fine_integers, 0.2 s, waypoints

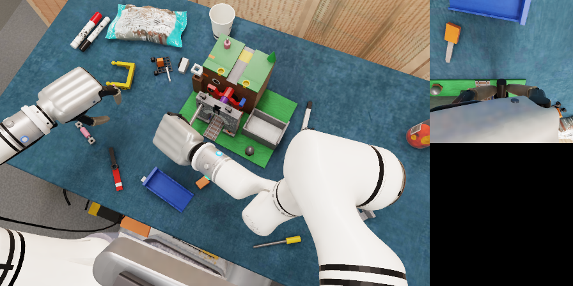R 297 114 98, 27 3 -96, 7 100 5, 13, tips -4 78 123, -2 116 129, -9 86 77, -27 86 72, -46 90 69. L 284 271 176, 22 -35 -91, 91 -27 32, 35, tips -2 67 135, 0 125 142, 10 86 85, 28 87 81, 46 93 78. Camera 132 -46 767, 28 11 -95, 39 -92 0
29725,11443,9845,1058,28665,644,1275,-387,7801,12313,-178,11645,12923,-894,8603,7709,-2676,8557,7207,-4578,9045,6882,28428,27138,17550,22178,15682,-378,3521,-229,6692,13495,-28,12520,14225,974,8577,8510,2767,8705,8064,4628,9330,7786

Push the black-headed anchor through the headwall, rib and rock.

29724,11447,9824,1048,28667,638,0,-387,7787,12318,-177,11637,12919,-892,8604,7703,-2675,8557,7206,-4577,9045,6882,30609,22810,14976,20794,15920,-3261,3288,-229,6692,13495,-28,12520,14225,974,8577,8509,2767,8705,8064,4629,9330,7790
